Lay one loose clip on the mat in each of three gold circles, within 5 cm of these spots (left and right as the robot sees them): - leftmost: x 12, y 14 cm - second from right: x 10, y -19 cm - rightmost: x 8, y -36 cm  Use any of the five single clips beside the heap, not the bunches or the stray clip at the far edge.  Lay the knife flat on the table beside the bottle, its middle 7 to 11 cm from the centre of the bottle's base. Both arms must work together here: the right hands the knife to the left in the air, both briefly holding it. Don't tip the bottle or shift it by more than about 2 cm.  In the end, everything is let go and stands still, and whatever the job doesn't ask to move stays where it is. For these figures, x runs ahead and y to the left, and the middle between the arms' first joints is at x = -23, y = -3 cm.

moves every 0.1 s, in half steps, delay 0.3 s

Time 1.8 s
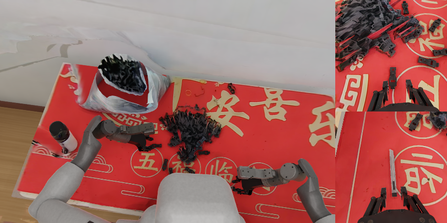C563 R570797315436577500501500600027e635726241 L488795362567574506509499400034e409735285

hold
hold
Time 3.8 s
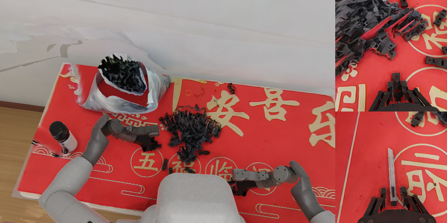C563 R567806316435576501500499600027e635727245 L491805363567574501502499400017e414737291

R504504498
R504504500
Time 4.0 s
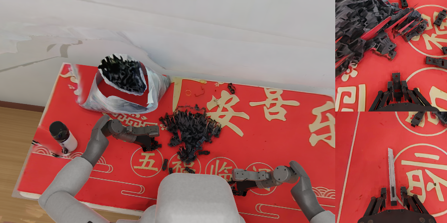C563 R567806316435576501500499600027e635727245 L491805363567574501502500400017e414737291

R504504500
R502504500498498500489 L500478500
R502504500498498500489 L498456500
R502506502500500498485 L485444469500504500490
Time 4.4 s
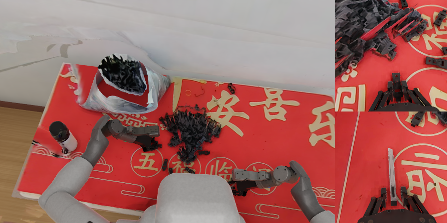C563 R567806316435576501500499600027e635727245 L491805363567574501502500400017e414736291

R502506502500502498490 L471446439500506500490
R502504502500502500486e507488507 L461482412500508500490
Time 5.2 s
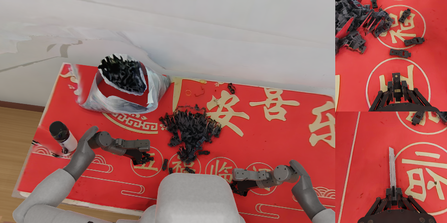C563 R568803316436577500500500600010e637723247 L482801345567574498496500400017e402728278

R407436554504504502491 L500502498498500500518
R397442557504504504491e471546565 L500500498500500500515
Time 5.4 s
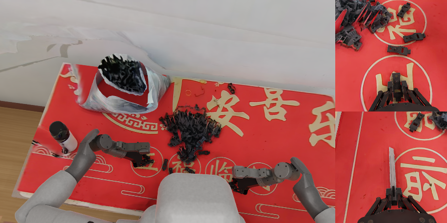C563 R565796318436577500501501600010e638723248 L482804345567574497496500400017e402730278

R399442555502504504491e469538574
R422454544 Le497492508
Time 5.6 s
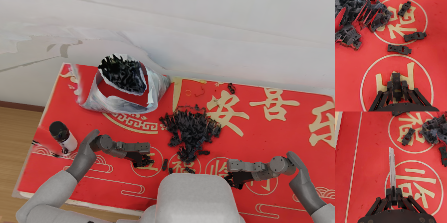C563 R557790323437578502504501600010e636726252 L482805345567575497496499400030e403730278

R439462533504500504491 Le497492508
R468478517
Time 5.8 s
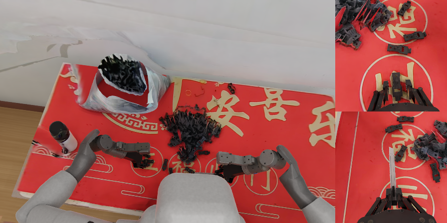C563 R547786328437577503507501600010e633731258 L482805345567575497497500400033e402730278

R485488506e499496514
R496496502e503494508
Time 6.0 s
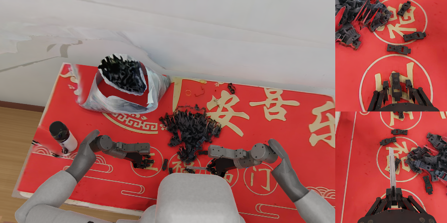C563 R541782332436577504507500600010e630733263 L482805344567575497497500400033e402729279

R498496500
R498496500
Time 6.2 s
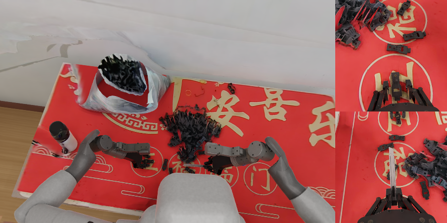C563 R540781332436576505507500600010e630733264 L482805344567575497496500400033e402729279

R496496500
R496496500
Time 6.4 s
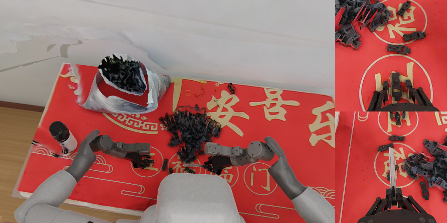C563 R540781332436577505507500600010e630733265 L482805344567575497496500400033e402729279

R498496500
R498496500
R496496500
R496496500
R498496500
R498496500
R496496500
R496496500
R498496500
R498496500
R496496500
R496496500
R498496500
R498496500
R496496500
R496496500
R498496500
R498496500
R496496500 L500476500
R496496500 L500454500
R498496500 L514420499
R498496500 L530400495500502498500
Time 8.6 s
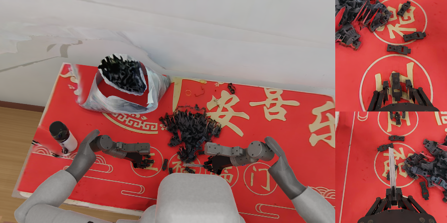C563 R540781332436577505507500600010e630733265 L482804344567574497497499400033e401728279

R496496500 L567412485501504494495
R496496500 L594436476501504494495
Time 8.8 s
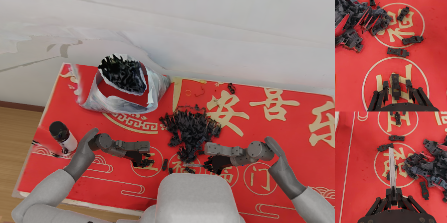C563 R540781332436577505507500600010e630733265 L484794344567574497497499400033e400725279

R498496500 L615452466499504492500
R498496500 L619458467501504490500
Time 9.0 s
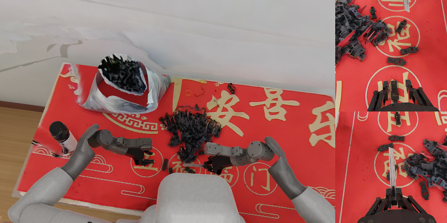C563 R540781332436577505507500600010e630733265 L488787343568574497496499400032e400725279

R496496500 L617462466501504490500
R496496500 L613464466501504492500e555558526
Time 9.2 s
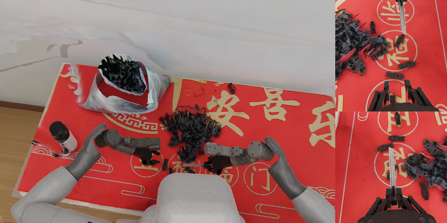C563 R540781332436577505507500600010e630733265 L500782340569572496496499400029e402727282

R498496500 L590470475499504494500e550550521
R498496500 L570474479499504492500
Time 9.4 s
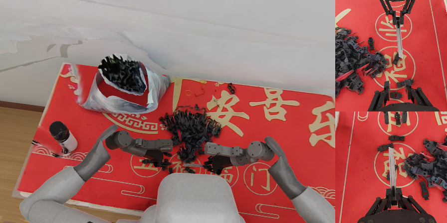C563 R540781332436577505507500600010e630733265 L514778336572570496494499400029e408733285

R496496500 L533488490
R496496500 L512496495
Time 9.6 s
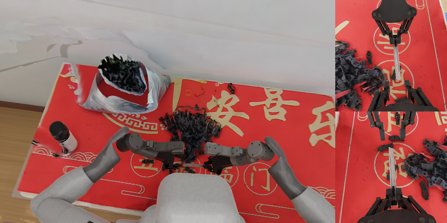C563 R540781332436577505507500600010e630733265 L521776334573568495493499400029e411736287

R498496500
R498496500
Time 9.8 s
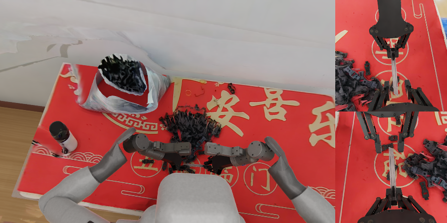C563 R540781332436577505507500600010e630733265 L525774332574567494492500400029e413738288

R496496500
R496496500
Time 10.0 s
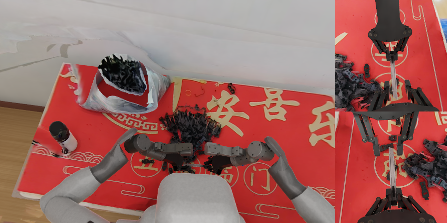C563 R540781332436577505507500600010e630733265 L525774333574567494492500400029e414739288

R498496500
R498496500
R496496500
R496496500
R498496500
R498496500
R496496500
R496496500
R498496500
R498496500
R496496500
R496496500
R498496500
R498496500
R496496500
R496496500
R498496500
R498496500
R496496500
R496496500 L506512503
R498496500 L513524505
R498496500 L516532502
R496496500 L516532502
R496496500 L508524501
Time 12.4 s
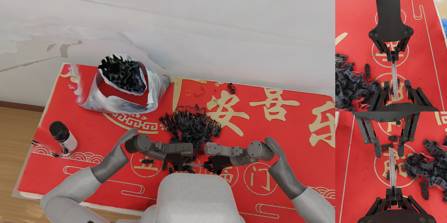C563 R540781332436577505507500600010e630733265 L527776333574567495492500400029e415740288

R498496500 L502518500
R498496500 L498512500498500502472
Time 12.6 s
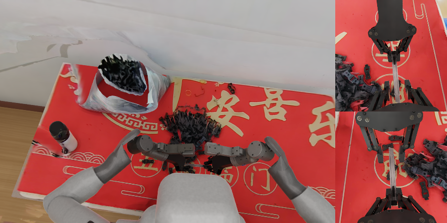C563 R540781332436577505507500600010e630733265 L528779334574567494492500400029e416741288

R496496500 L500506498498500502472
R496496500 L500502500500500500483
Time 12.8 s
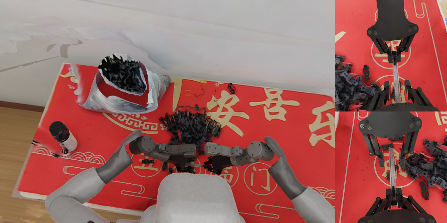C563 R540781332436577505507500600010e630733265 L529781334574567494492500400023e417741288

R498496500 L500502500500500500492
R498496500 L500502500500500500492
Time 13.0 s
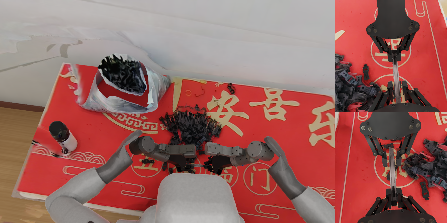C563 R540781332436576504507500600010e630733265 L529781334574567494493499400010e417741288

R498496500 L498502500500500500492
R496496500
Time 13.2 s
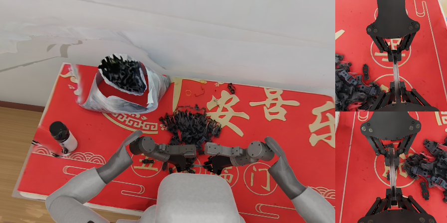C563 R540781332436577505507500600010e630733265 L529781334574567494493500400010e417741288

R496496500
R498496500
R498496500
R496496500
R498496500
R498496500
R498496500
R498496500
R498496500
hold
R498496500500500500517
R498496500500500500517
R500490500500500500514
R506486499 L504496500
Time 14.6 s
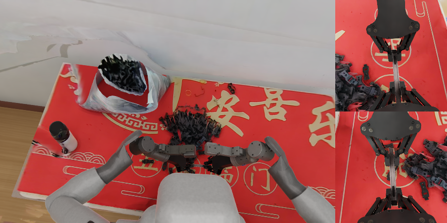C563 R540781332436576505507500600012e630733265 L528781334574567494493500400010e417741288

R510482501e519472508 L478500504500490500492
R514484501e521468508 L453504509500478500492
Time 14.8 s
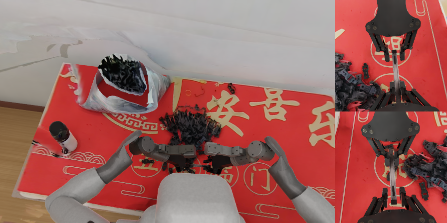C563 R540780332435576505507500600025e630733265 L528782334574567494493499400010e417741288

R498514502502518498508 L411510515500462500492
R476540499500536502508 L387512518500450498492
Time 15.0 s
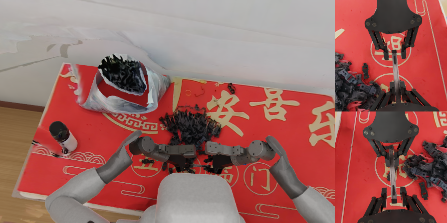C563 R540778332435576504507500600026e632731265 L527782334574567496495499400010e415741286

R454566483496552504505 L371516519500446500492
R446580482496564504500 L371518516498446502492
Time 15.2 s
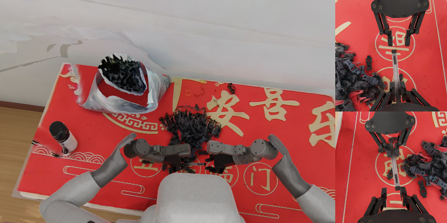C563 R540779334436576512517498599030e632730263 L516783337574567510514500401010e408738276

R445572476497556506500 L369518518498444502492e468458389
R453562475497546506500 L369518518500444500492e484466389
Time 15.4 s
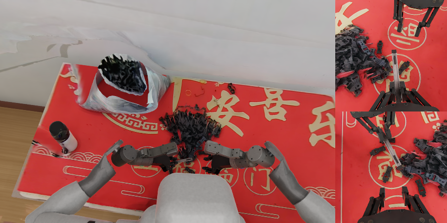C563 R538783334439576522531497595033e629735258 L506784339572567521528500404010e403734268

R474536485496526504500 L369518518500442498492
R486516485496508504500 L369518516498442500492
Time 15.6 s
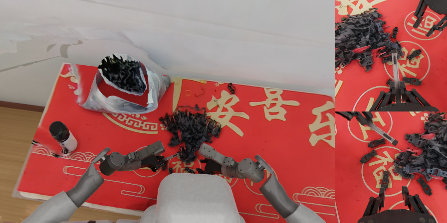C563 R533791333444575535551498586033e623742250 L493786342565567534547500412010e400730258

R500504498 L369518516498442500492
R500502496 L369516520500442500492
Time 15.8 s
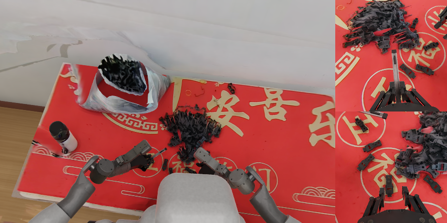C563 R529795331446574540560500580033e618747245 L479787344557567548564500423010e399727247

R500502498 L369516520500442500492
L368516522500442500492
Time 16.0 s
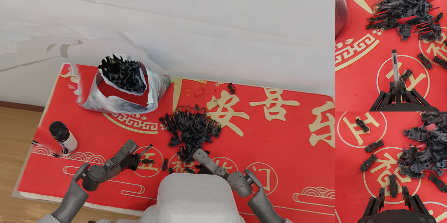C563 R530795331446574541561500580033e617747243 L466789346546567558578500438010e401726239

R500504498 L368514522500444500492e556546460
R500504498 L370514524500444498492e560554474
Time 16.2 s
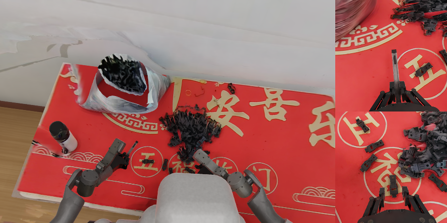C563 R529795331446574541561500580033e617747243 L453791348533567566589500455010e405728232

R500504498 L398506523502454498492
L426502520504468500492
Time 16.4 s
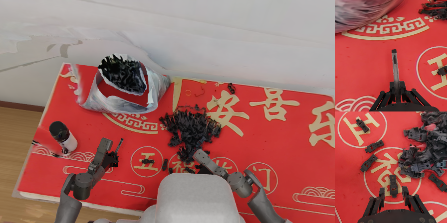C563 R529795331446574541561500580033e617747243 L440793350520568571596500474010e410732227

L463498512502484500492
L486496505502494500492
